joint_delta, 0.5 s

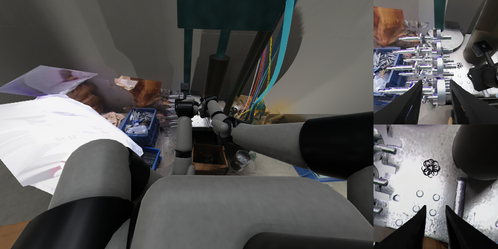R joints -33 -25 19 -49 -41 54 -22, 687 -86 53, 45 11 -89, 26 -97 2, 29. L joints 12 -19 -26 -132 -28 71 5, 586 63 237, 87 2 -50, 2 -100 -1, 41. Torso joints 327. Base. Camera 64 59 603, 69 -2 -72, 0 -100 3

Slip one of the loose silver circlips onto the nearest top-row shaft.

R733516372216520461474501 L515483493501462494471501 T502
